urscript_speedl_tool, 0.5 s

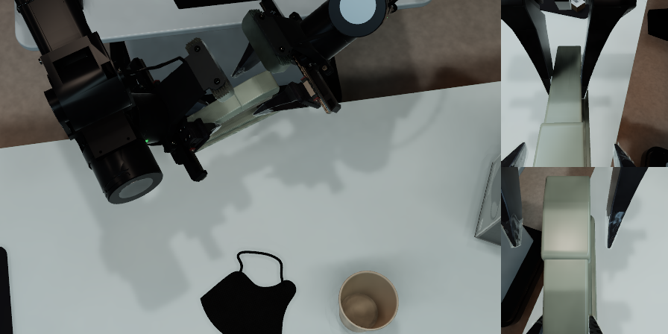R -53 813 383, 62 71 35, 48 2 -88, 25. L 2 803 417, -75 54 -38, -46 -2 89, 58. Camera 981, 0 93 36, 100 0 0

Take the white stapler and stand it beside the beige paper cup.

speedl(in_tool([0.000, 0.000, 0.000, 0.01, 0.00, 0.00]), a=5) # right
rq_move(255) # right
speedl(in_tool([-0.002, 0.000, 0.010, 0.00, 0.00, 0.00]), a=5) # left
rq_move(255) # left
